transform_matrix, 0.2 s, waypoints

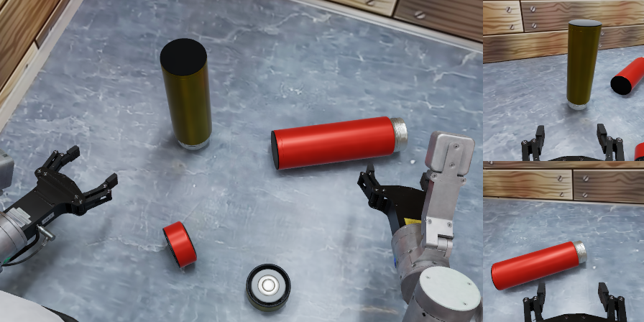R 494 -224 144, 85 17 -49, 16 -98 -8, 70. L 394 200 123, 91 -35 -24, -35 -94 4, 70. Camera 85 -114 865, 46 13 -88, 28 -96 1
right matrix: 0.500 0.157 0.852 0.494 0.012 -0.985 0.174 -0.224 0.866 -0.077 -0.494 0.144; gripper: 0.070
left matrix: 0.242 -0.348 0.906 0.394 -0.044 -0.936 -0.348 0.200 0.969 0.044 -0.242 0.123; gripper: 0.070

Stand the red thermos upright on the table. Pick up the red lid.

right matrix: 0.569 0.157 0.807 0.516 -0.011 -0.980 0.198 -0.222 0.822 -0.121 -0.556 0.153
left matrix: 0.256 -0.406 0.877 0.369 -0.047 -0.911 -0.409 0.189 0.966 0.063 -0.252 0.115
